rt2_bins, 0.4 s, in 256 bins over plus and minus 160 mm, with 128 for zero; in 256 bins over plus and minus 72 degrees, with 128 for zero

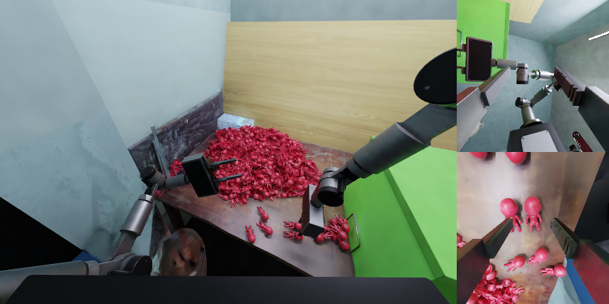R 440 -292 89, 0 0 -100, -93 36 0, 49. L 528 -25 335, -3 -94 33, 24 32 92, 57. Base. Camera 141 0 720, 78 0 -63, 1 -100 0

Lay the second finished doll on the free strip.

0 133 154 155 128 128 112 117 128 128 128 128 128 128 97 128 128 128
